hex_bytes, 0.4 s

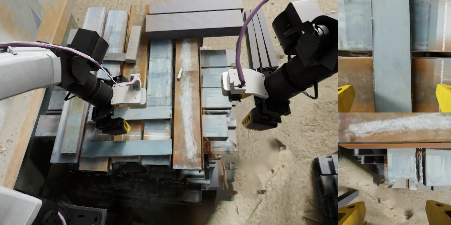R 146 454 213, -41 91 -1, 1 2 100, 61. L -140 527 244, 40 92 -1, 1 -2 -100, 84. Camera 554, -5 91 41, 100 5 0

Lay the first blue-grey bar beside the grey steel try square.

80080080080080080057A7F27FC81E8008008001C0
